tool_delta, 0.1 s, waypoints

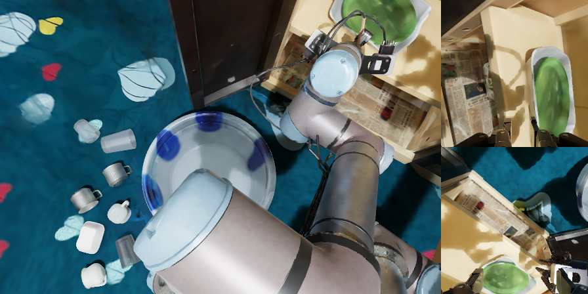R 463 479 237, -10 88 46, -99 -3 -17, 87. L 337 683 428, 46 68 57, 48 -73 48, 25. Camera 1101, 0 97 25, 100 0 0

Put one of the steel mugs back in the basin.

R500500500500500500501 L521418425500487541501
